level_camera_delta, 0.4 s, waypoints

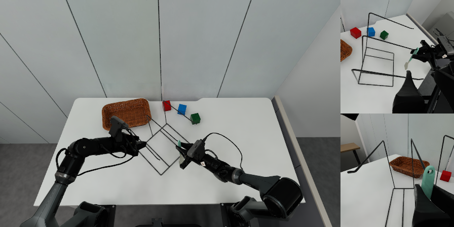R 56 829 368, -78 22 59, 62 8 78, 17. L -109 699 329, 72 58 38, 66 -40 -64, 43. Camera 1067, 1 83 55, 100 -2 0

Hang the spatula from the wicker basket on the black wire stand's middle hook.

R499502503500499498495 L500500500500500500502
